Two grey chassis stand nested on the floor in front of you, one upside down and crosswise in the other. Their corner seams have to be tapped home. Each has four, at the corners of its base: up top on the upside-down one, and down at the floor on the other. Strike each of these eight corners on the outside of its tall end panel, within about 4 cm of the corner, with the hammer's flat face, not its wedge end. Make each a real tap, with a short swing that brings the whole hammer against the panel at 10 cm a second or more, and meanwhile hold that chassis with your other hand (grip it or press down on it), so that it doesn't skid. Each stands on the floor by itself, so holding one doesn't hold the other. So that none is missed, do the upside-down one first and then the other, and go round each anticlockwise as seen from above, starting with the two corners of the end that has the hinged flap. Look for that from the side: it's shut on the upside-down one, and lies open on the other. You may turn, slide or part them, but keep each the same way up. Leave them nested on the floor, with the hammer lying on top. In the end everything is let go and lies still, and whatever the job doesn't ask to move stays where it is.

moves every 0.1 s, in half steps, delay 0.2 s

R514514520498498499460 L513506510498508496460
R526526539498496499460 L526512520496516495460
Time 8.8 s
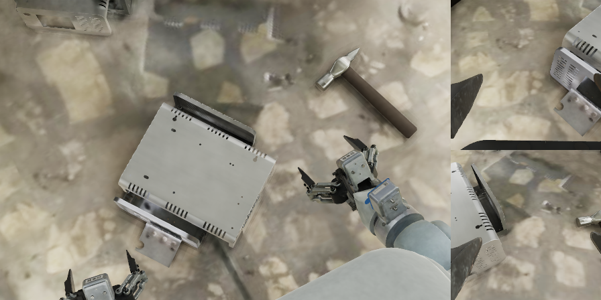C577 R543812321454560565580498559102e630732205 L445811271472560575594503533102e488733132

R537532555501498498466 L535514535496516495460
R537534555501500498485 L543520542496514495460
R536538554499500497495 L546522548496518495460e459536529
R536538554 L544524547496520495460e450536533
R534538553 L539522548496528495467
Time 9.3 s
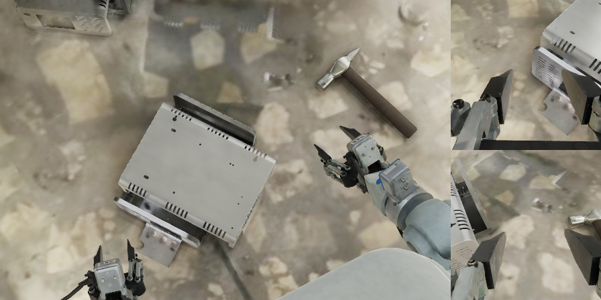C577 R549819330452561563579499561059e631736212 L453815278484564575598500521041e481738136

R532540552 L538522550496534495481
R529542552498500499500 L529518552495534497500
R529542552 L531518553495532497500
R532538556498498499500 L533514554497526498500
R530538555498496499500 L534514553497520498500
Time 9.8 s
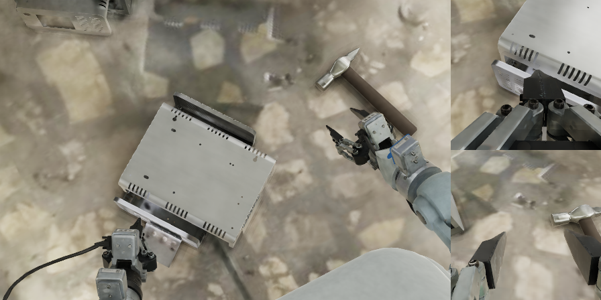C577 R556829342452562562579499561058e631742222 L463820290507567574600496495000e466746147

R533534559498496499500 L541510552498514496500
R534532557498496499500 L538510550499510497500
R534528560498494499500 L538508541499506497500
R535526558497494498500 L532510533498504499500e487518538
R524516538 L518506520e483508525
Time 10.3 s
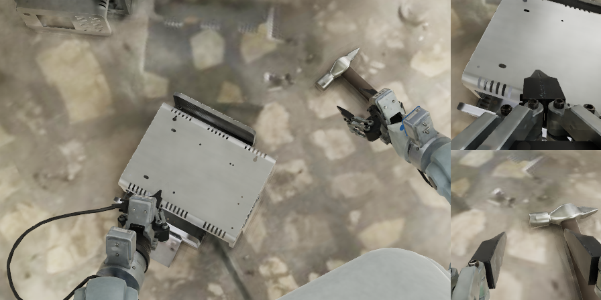C577 R562837353450563559576500564058e632746234 L472822302519568571598493481000e458754159

R518514532498496499500 L514506515498504499500
R515518530497494501500 L513508513
R520512533 L512504512
R515512523498498499500 L513506510498504499500
R510514518498496499500 L510508511e485504517
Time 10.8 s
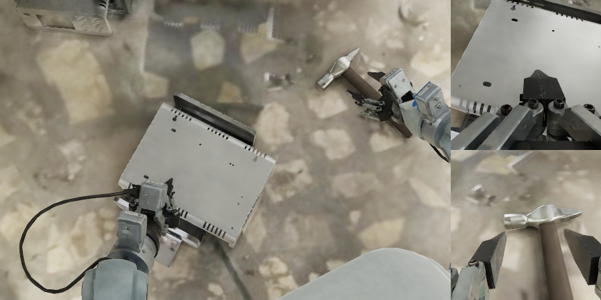C577 R569842364448565555573501568058e632748246 L477823308521568570597492478000e457757166

R509508517 L507504509
R506508513500498500500 L507506504498502499500
R506510510 L506506506
R508508510498498499500 L504506505498502499500
R505508508 L507506504498504499500e481498512
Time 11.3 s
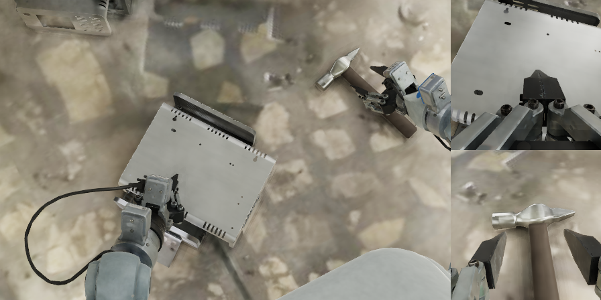C577 R571845368446565553571502570058e632749251 L479824310523569569597491477000e455758169

R503510506500498500500 L509508505498506499500e475498515
R501512505500496500500 L504510505497506501500
R502514504 L504510505498508499500
R502508504 L502508501
R502504501 L498506499
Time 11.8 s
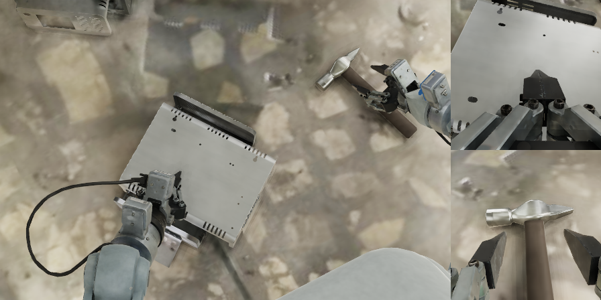C577 R572847369445566552570502571058e631749253 L481825311526569567596490474000e452758172

L501502498
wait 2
R498526499
R498554499498498499500
R499560495
R503548499
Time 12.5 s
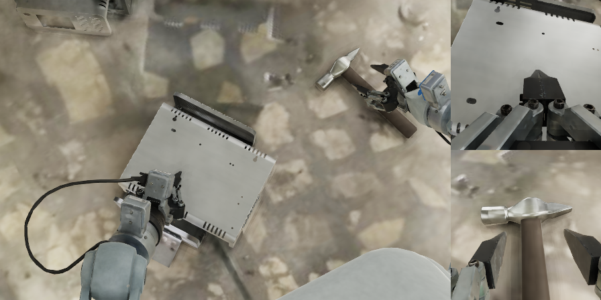C577 R572851370445566552569501572058e629750255 L481826312528570566595489471000e450758173

R502532501
R500522500 Le484494504
R500510500500500500460 Le484494504
R500504500500500500460
R500502500500500500460
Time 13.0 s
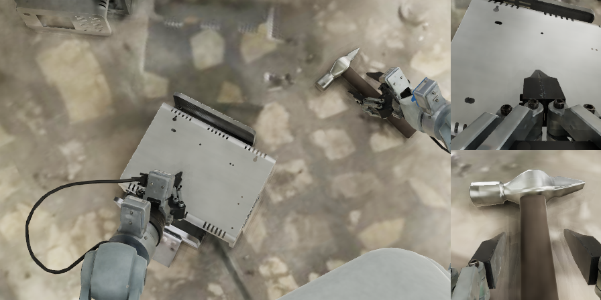C577 R572860369445566551569502572058e625754259 L481826311528570566595489471000e449757173

R498500499500500500472
R500500500500500500473
R500500500500500500473
R500500500500500500473
R496478491491512495490
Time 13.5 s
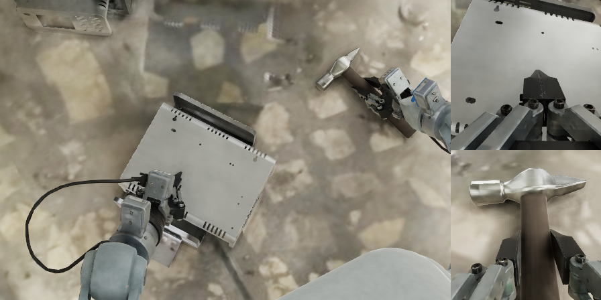C577 R572860369445566551569502572028e625754258 L481826311528570566595489471000e448757173

R493454480483524490490
R479442462483528493490
R463438460485528498490
R461448452485526502490 L503500502502502501500e480492507
R467456450486526504490 L505500503502504504500e473490510
R469462447487526506490 L504504500
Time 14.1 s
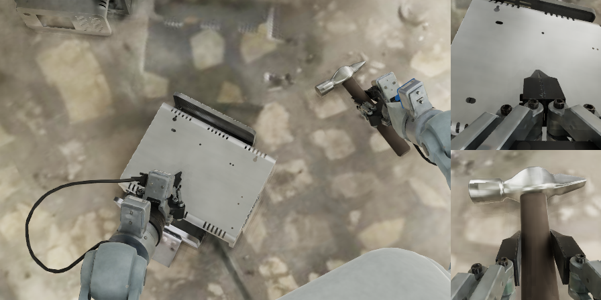C577 R570854359462579548584507554028e626753246 L481826312528569566595489471000e448757173

R465466445486524508490e482502448 L504504500
R470472445487522506490e487498455 L500504500500502500500
R472474446487520506490 L499504502
R467476438483522509490 L500506500
R471474443484522507490e533478496 L503506499501502498500e483492506
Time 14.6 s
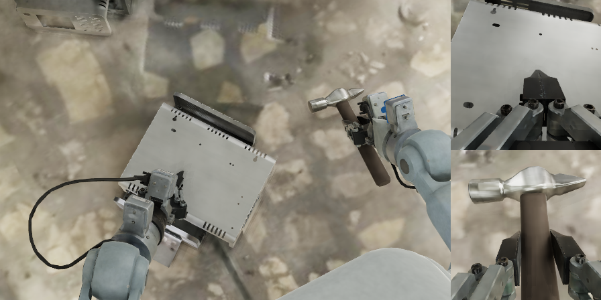C577 R564849343470585543593517533028e621754232 L482827312528569566595491469000e445756174

R475474444481518505490 L503506499e480492507
R471474439476516505490 L498508499
R474468443473514503490e545478543 L502506501
R474462445472512500490e540482549 L502504501500502500500
R474460450476508497490 L502504501
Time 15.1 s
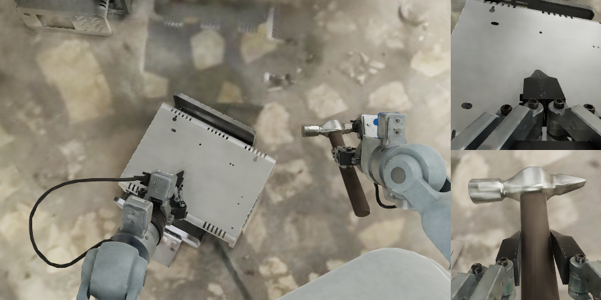C577 R558845325473592530596526508028e625750231 L482828312529569566594491468000e442755175

R467460450478508498490
R466460447479508499490e499504521 L501504498e486494504
R467460450482508499490e504502525 L501504498e484492504
R470464449483506497490 L498506499
R467466446483506497490 L500504500
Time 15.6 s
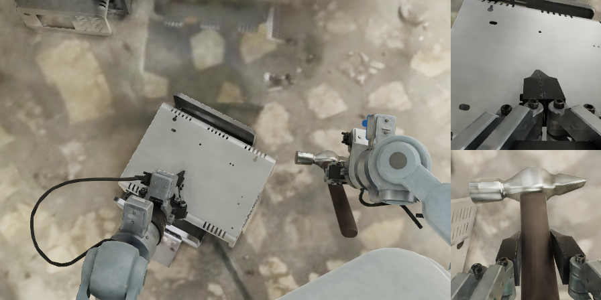C577 R553838309478597509597522493028e629749238 L482829312530569566594491467000e441754176

R464466444485508498490e504502525 L500504500
R464466444487508499490e514496536 L501504498
R469468442486506496490 L501504498
R466470440485508498490 L503504499
R460470442483508501490e498504527 L503504499e487494506
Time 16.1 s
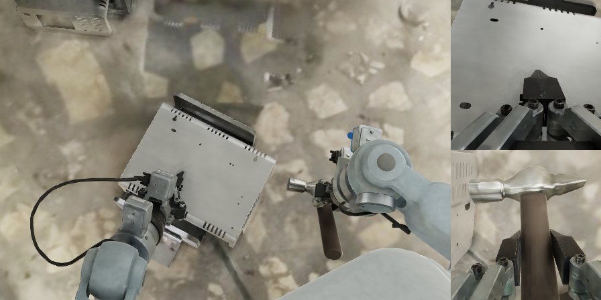C577 R547831294483598495597516482028e629750243 L482830312530569566594491467000e440754177

R463470441483510501490e525486568 L503504499e484494507
R470474445485510498490
R467474441484510500490 L500504500
R466476443483510501490e510490557
R472480453483510501490e507492546 L500502500
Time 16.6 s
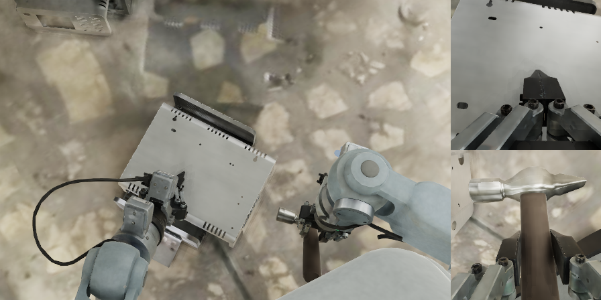C577 R540826280484597483595510470028e630750251 L482830312530569566594491467000e438753178

R481488473490506501490
R483490478492506502490 L501502498
R482490475489508503490e507490527 Le488494505
R484492479491508504490e513482540 L501502498e485494505
R493496489495506501490 L498504499
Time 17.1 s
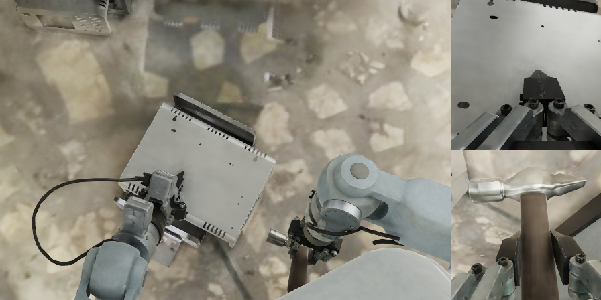C577 R535822270482594473592506461028e631749259 L482831312530569566594491467000e438753178

R489496487492506502490
R488496486491504504490e509486531
R488496488492506505490e515478541 L500504500
R493498491494508503490 L500508500
R489500491490510506490 L500512500
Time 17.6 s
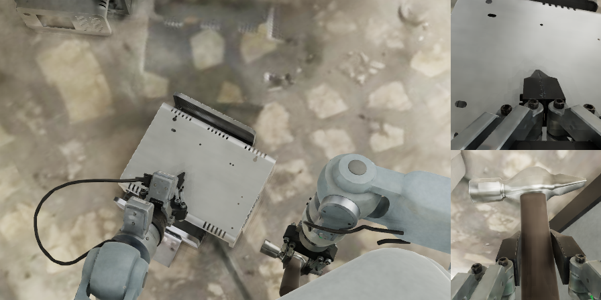C577 R531821265477591466589505454028e633746265 L482831312530569566594491467000e436752179

R489504491487512506490e513484513 L502512501
R492502498492508505490e510486518 L502508501e491498507
L501506498e491496504
R497496498 L499506495
R497496498 L499506495
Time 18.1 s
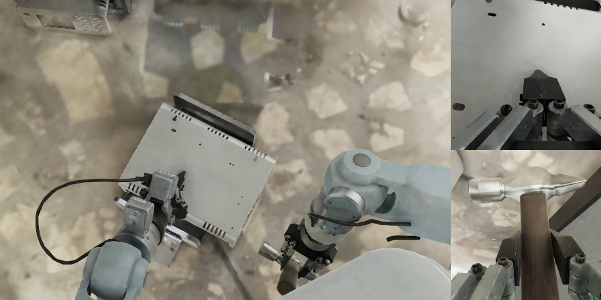C577 R530822264472588462584504447028e636743269 L482833313530568567594491467000e436753179

R497494498 L499506495
R498494496 L499506495
R496494495 L499506495
R495494497 L499506495
R495494497 L499506495
R495494497 L498506496
R495494497 L499504497
R495494497 L499504497
R495494497 L499504497
R497496498 L499504497
L499504497
L499504497
L499504497
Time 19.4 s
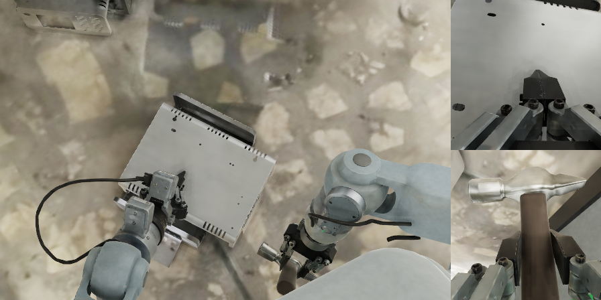C577 R529822263471588461585505447028e635743270 L482833313530568567594491467000e436752180

L499504497
R486512501503498495490 L499506497
R472524504508498491490 L499508497
R449518516505498496490 L499508497
R440508527e445526553 L499508497
R434504540e445518565 L499508497
R491504515 L499508497
R539504486 L499508497
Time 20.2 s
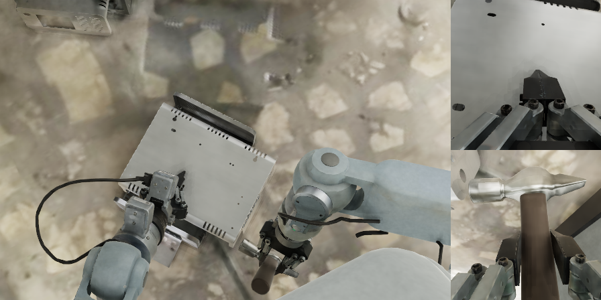C577 R519825266474589463585503448028e626749274 L482833313530568567594491467000e436752180

R563504496513498494490 L500508496
R565506508522496487490e539458525 L500508496
R553504529521496489490e527458537 L500508496e491496504
R548504540517494491490 L500508496e490494506
R544506556517496491490 L500508496
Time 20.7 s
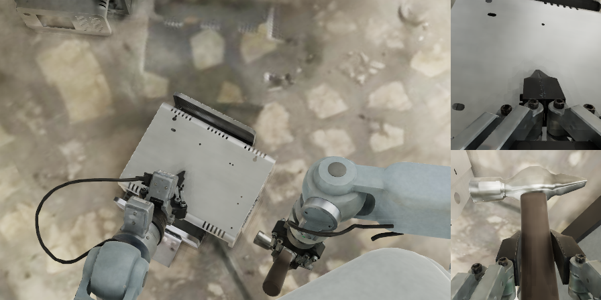C577 R527826268479593471586504449028e630744279 L482833313530568567594491467000e436752180

R541506557517498491490 L500508496
R537508559516498493490 L500508496
R537508559514496492490e512468530 L500508496
R534508564517496491490e506470534 L500508496
R533508570519498491490 L500508496
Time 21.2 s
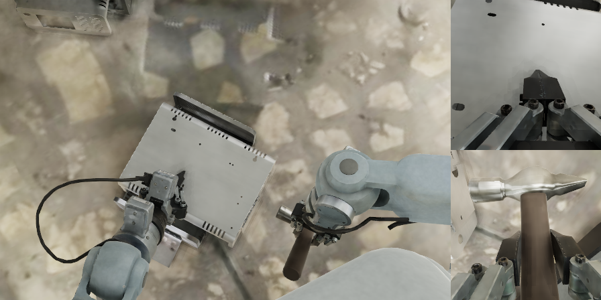C577 R539827281487598484588504453028e635737284 L482833313530568567594491467000e434752181

R519508567522496490490 L500508496
R511508564526496487490 L500508496
R475504550516498493490 L500508496
R447502538e445526537 L500508496
R433500542e439524545 L500508496e490494506
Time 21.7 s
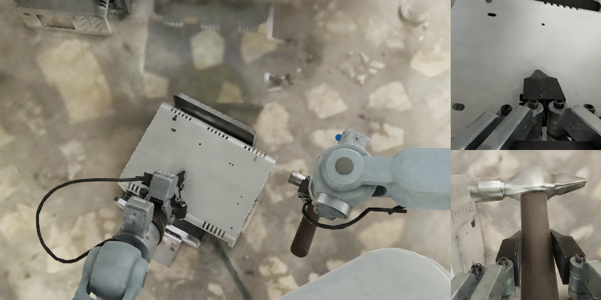C577 R544829296495600501590505457028e634735290 L482833313530568567594491467000e434752181

R489500522 L500508496e490494506
R542502492 L500508496
R546490490509488496490 L500508496
R524480495516474493490 L501508494
R490470513519468500490e495478532 L501508494
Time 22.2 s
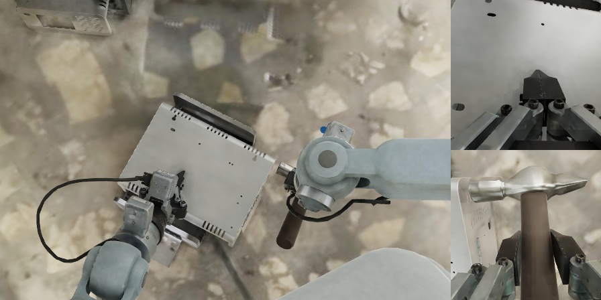C577 R539829299496600503591505459028e628736295 L482833313530568567594491467000e433751181

R479468524520470502490e492476537 L500508496
R468470542523470504490 L500508496
R459472541522470506490 L501508494
R452476541521470508490 L501508494
R446478545521472508490 L500508496
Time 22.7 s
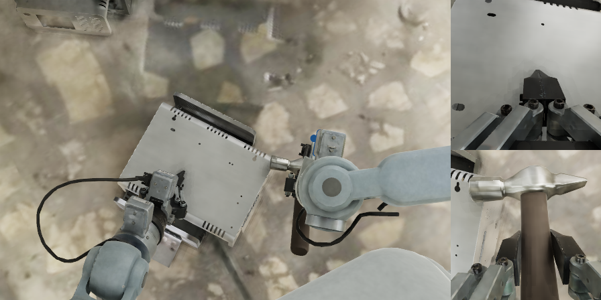C577 R537823303494598517598509483028e628732300 L482833313530568567594491467000e433751181

R446486545519472507490 L500508496
R443490541519472507490 L501508494
R446498540520472505490 L501488494497506501540e479486508
R445502535522472506490e474502520 L501468494496512502540e465478512
R442504531521472503490 L498460499494522506540
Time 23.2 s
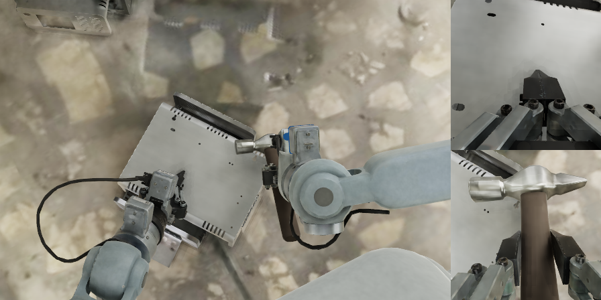C577 R522818313480593531598516515028e623733304 L482832313531568567594491467004e432750182

R442506528521472503490 L498456511497528505531
R434506526521472503490 L498452520502532504518
R438508522521472501490 L496454514502532504509
R433506519522472502490 L493458512502532504500
R434504521522472502490 L492458514503532502500
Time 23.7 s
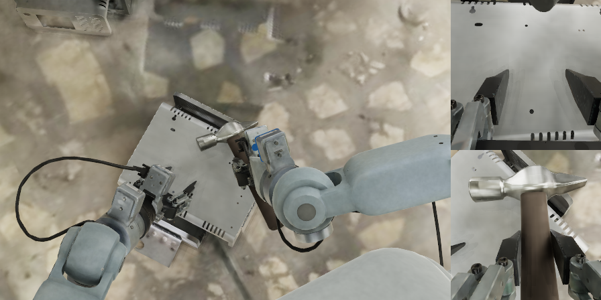C577 R507819318468586540589514543028e615735308 L481826310541573554584492447056e422744188

R437506516521472503490e471516502 L489462514506532501500
R440506518523472504490e479514499 L489464514505532503500e467468543
R453516512520472505490 L490468513503532502500e471470548
R462520510519470507490 L489468514505534503500
R476524514520470509490 L486478515504532505500
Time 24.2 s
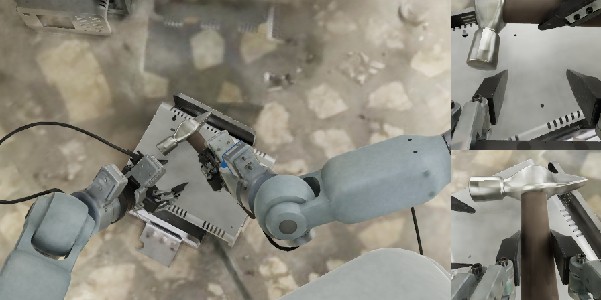C577 R490821321454577544574506567028e608739309 L479820310554574540566493425057e414736198

R486528512518470513490 L491480515501532505500
R502536513510484506490 L495484516501532505500
R506536513 L494486518503532506500
R498522511 L495490516501532510500
R495514504 L499490518500532512500
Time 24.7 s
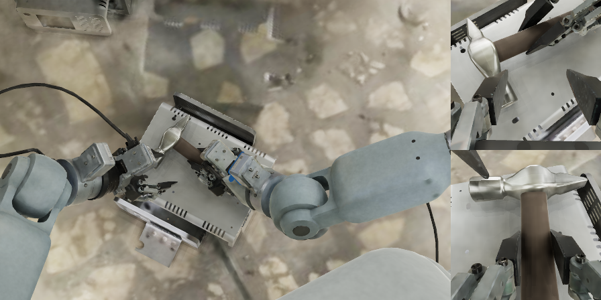C577 R485828321440569541557502582028e609737310 L476817311559577523542495409057e410732210

R498506508502500501531 L502490520502532513500
R498500508502500501531 L503494518502530513500
R499472506502500501527e514496496 L506494517501530514500
R501448505502500501509e523490497 L510494518501530517500
R508442510501498503460 L517490519503530518500
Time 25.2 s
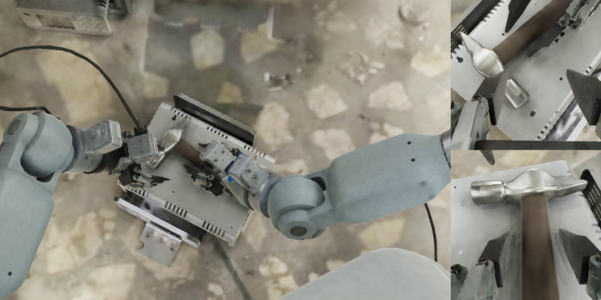C577 R484830321439568540557502582053e609738310 L474817313553584506517497401057e411729225

R515450509498496503460 L519490516503530518500
R537482520497494505460 L523488516503528518500
R549508527497492510472 L525488517503526518500
R566518530496492502485 L528486516505528519500
R567510528496492495500 L529486515507528520500e512464558
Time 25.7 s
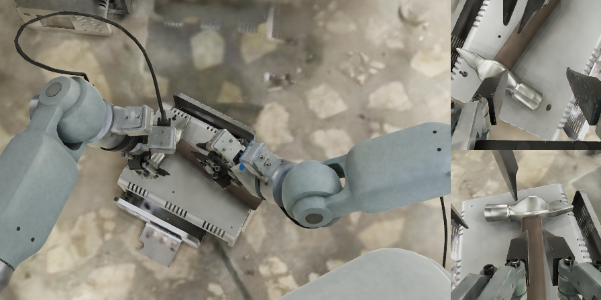C577 R486819322435566537554506584016e616732311 L476818315539592496496498400057e414726237

R552498526498494496500 L531486514507528520500e512460558
R543494525500496496500e534472490 L527486514507528520500
R534498520499498495500e527480490 L528490512508528521500
R530498520499498495500 L529492510509528519500
R523500516 L531494507509530517500e519466546
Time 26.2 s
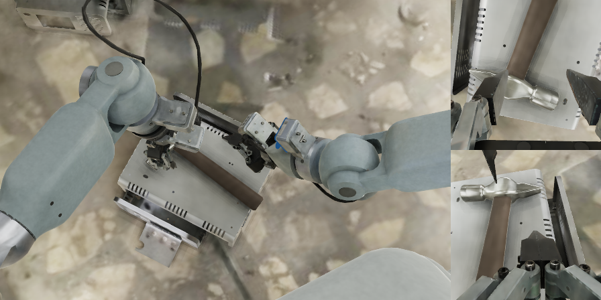C577 R500820328433568529548509587000e627722310 L480817319518598494473499404057e419719251

R521500519 L526494506510530515500e517462545
R517502515499498497500 L519498507510528515500
R517504515 L518502506509528512500
R516504516502498497500 L517504503508528510500
R517506515 L515504502507526509500
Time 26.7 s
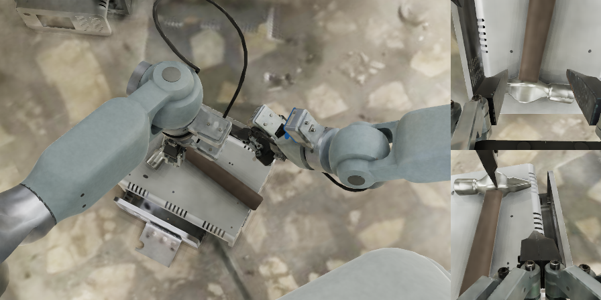C577 R504819330434570527546510588000e630718309 L484818320501600499452500412057e423713260

R515508514500498496500 L514500499504516505500e508480518
R515512514 L513496501503508499500e504478514
R512508512 L508492502
R511506509 L509492501
R508504507 L512494500
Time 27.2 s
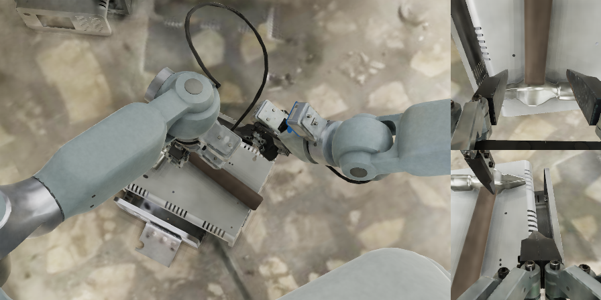C577 R506820331435572525545510589000e631717309 L484819321496600503441500419057e425710263

R508504507 L509494501
R508504507 L509494501
R506504506 L509494501
R503504502 L509494501
L509494501
L509494501
